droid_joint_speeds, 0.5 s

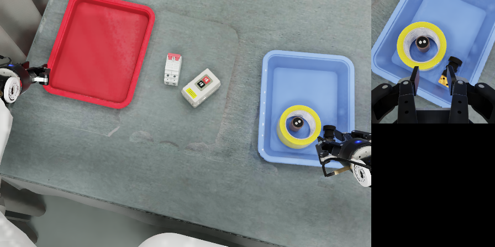R joints -47 -52 68 -90 21 -1 40, 454 -270 137, 45 30 -84, 56 -83 0, 42. L joints -21 43 -8 -65 -44 -8 -51, 466 496 116, 59 3 -81, -7 100 -1, 46. Camera 118 9 1237, 25 6 -97, 24 -97 0

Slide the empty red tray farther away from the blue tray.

[0.00, 0.00, 0.00, 0.00, 0.00, 0.00, 0.00, 0.52, 0.00, 0.00, 0.00, -0.01, 0.00, 0.00, 0.00, 0.48]
